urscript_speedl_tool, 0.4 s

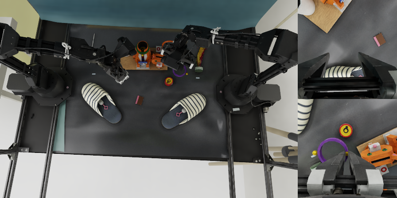R 128 822 356, -11 97 -23, -88 2 47, 4. L -128 798 320, 17 98 14, 64 0 -77, 59. Camera 943, 1 97 23, 100 -1 0

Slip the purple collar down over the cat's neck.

speedl(in_tool([0.002, 0.078, -0.049, -0.12, 0.00, 0.47]), a=5) # right
rq_move(255) # right
speedl(in_tool([-0.050, 0.010, 0.002, 0.01, 0.06, -0.10]), a=5) # left
rq_move(18) # left
